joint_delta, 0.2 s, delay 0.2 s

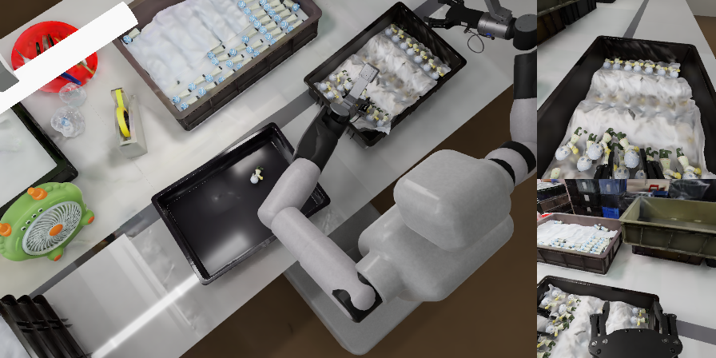R joints -13 44 49 -97 20 41 57, 439 -520 267, 88 22 -42, 24 -97 1, 70. L joints -60 0 90 -68 -59 30 -5, 419 -267 62, 19 -72 -67, -97 -26 0, 41. Camera 105 368 1387, 21 -16 -96, -62 -78 0

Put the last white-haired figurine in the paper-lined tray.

L479519476449480542515501
